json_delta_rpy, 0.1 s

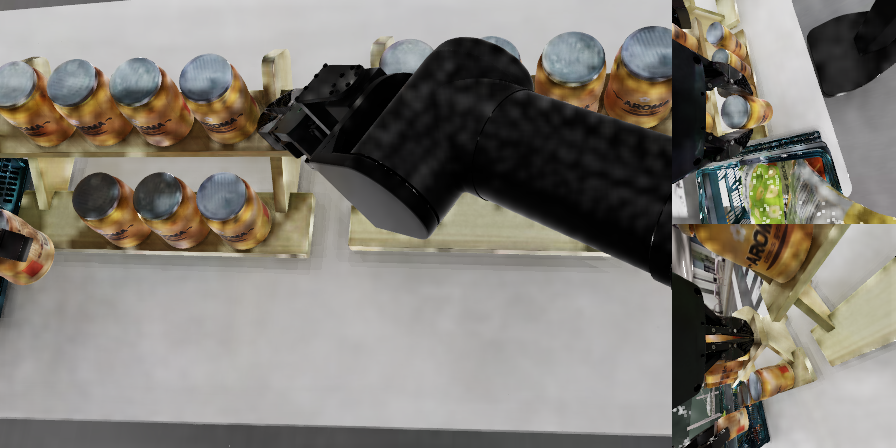R 554 23 153, 44 58 -69, -80 60 0, 0. L 418 321 166, 16 -5 -99, 28 96 0, 64. Camera 158 -192 853, 35 19 -92, 4 -98 -19

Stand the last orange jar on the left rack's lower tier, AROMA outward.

{"right": {"position": {"x": 0.5, "y": -0.1, "z": 0.6}}, "left": {"position": {"x": 4.5, "y": 0.7, "z": -1.9}, "rotation": {"roll": 0.0, "pitch": -0.2, "yaw": 3.9}, "grip": 0.54}}
